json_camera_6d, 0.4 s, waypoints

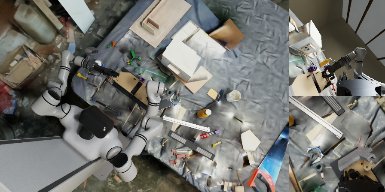R 57 12 1246, -1 17 99, -93 36 -7, 31. L -169 -125 1130, 92 36 -17, -28 29 -91, 29. Camera 1321, 0 -17 -98
{"right": {"position": [0.057, 0.012, 1.246], "rotation": [0.365, 0.918, -0.156, -0.931, 0.359, -0.070], "gripper": 0.031}, "left": {"position": [-0.169, -0.125, 1.130], "rotation": [0.278, -0.887, -0.368, -0.280, 0.292, -0.915], "gripper": 0.029}}

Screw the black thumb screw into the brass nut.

{"right": {"position": [0.057, 0.014, 1.245], "rotation": [0.693, 0.711, -0.122, -0.721, 0.681, -0.126], "gripper": 0.031}, "left": {"position": [-0.169, -0.125, 1.130], "rotation": [0.280, -0.886, -0.369, -0.280, 0.292, -0.914], "gripper": 0.029}}
